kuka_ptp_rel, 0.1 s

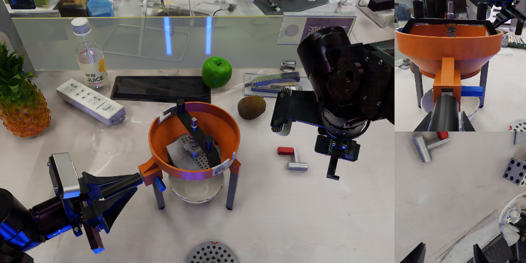R joints 14 104 95 -59 26 -58, 428 -272 179, 42 -35 -84, 81 -28 52, 38. L joints -12 114 31 87 50 -1, 363 86 126, 47 -88 4, -88 -47 -1, 20. Camera 71 -26 604, 65 -1 -76, -1 -100 0

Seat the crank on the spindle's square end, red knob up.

R: PTP_REL {A1 0.15, A2 2.65, A3 1.96, A4 -0.82, A5 -0.13, A6 -1.07}
R: GRIP(39.5)
L: GRIP(0.0)
